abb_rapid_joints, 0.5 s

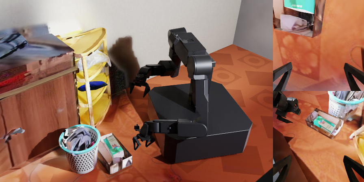R joints 5 23 14 -119 -30 29 61, 417 -94 353, 44 60 -67, 81 -59 0, 99. L joints 3 -25 -24 90 -5 -34 -62, 456 233 167, 33 9 -94, -83 -45 -33, 99. Torso joints 320. Base. Camera 748 1568 1538, -16 -81 -56, -98 19 0
T_ROB_R: MoveAbsJ [5.4,22.6,14.1,-118.7,-30.5,29.0,60.6], vmax, fine, tool0;
T_ROB_R: g_MoveTo 98.9;
T_ROB_L: MoveAbsJ [3.0,-25.3,-23.9,89.7,-5.1,-34.0,-61.7], vmax, fine, tool0;
T_ROB_L: g_MoveTo 99.1;
Set_torso [320.0];
Set_base [0.0,0.0,0.0];

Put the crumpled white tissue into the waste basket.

Set_base [24.6,2.9,-0.6];
